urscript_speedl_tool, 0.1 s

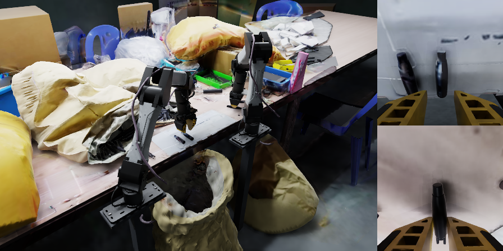R 250 713 1320, -8 100 1, -34 -2 -94, 13. L -8 687 1044, 12 99 -9, 76 -3 65, 29. Camera 736, 0 54 84, 100 0 0

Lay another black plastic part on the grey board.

speedl(in_tool([-0.051, 0.086, -0.152, -0.05, 0.02, -0.66]), a=5) # right
rq_move(255) # right
speedl(in_tool([-0.003, -0.168, -0.057, -0.02, 0.56, 0.02]), a=5) # left
rq_move(175) # left
